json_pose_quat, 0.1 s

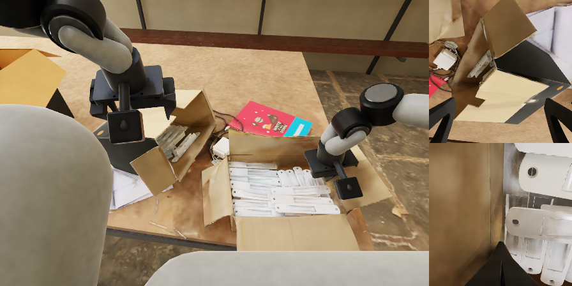R 400 -240 81, 2 -26 -96, -5 96 -26, 0. L 389 199 298, 25 4 -97, -17 99 0, 89. Base. Camera 65 62 553, 70 0 -71, 0 -100 0
{"right": {"position": [0.400, -0.240, 0.081], "rotation": [0.008, -0.025, 0.991, -0.132], "gripper": 0.000}, "left": {"position": [0.389, 0.199, 0.298], "rotation": [0.129, -0.084, 0.988, 0.009], "gripper": 0.089}, "base": [0.000, 0.000, 0.000]}

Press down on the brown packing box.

{"right": {"position": [0.398, -0.242, 0.078], "rotation": [0.007, -0.030, 0.992, -0.125]}, "left": {"position": [0.388, 0.199, 0.297]}}
